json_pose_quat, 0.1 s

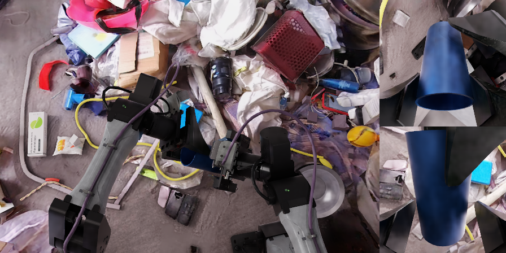R 228 -118 167, 45 75 -49, 89 -43 17, 86. L 244 -72 198, -29 -78 -56, -1 -58 81, 66. Camera 60 -18 1040, 29 -5 -96, -18 -98 0
{"right": {"position": [0.228, -0.118, 0.167], "rotation": [0.204, -0.707, -0.494, -0.463], "gripper": 0.086}, "left": {"position": [0.244, -0.072, 0.198], "rotation": [0.451, 0.880, -0.072, -0.126], "gripper": 0.066}}

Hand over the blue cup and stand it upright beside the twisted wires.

{"right": {"position": [0.228, -0.118, 0.168], "rotation": [0.205, -0.707, -0.494, -0.463], "gripper": 0.087}, "left": {"position": [0.242, -0.071, 0.204], "rotation": [0.463, 0.875, -0.076, -0.121], "gripper": 0.052}}
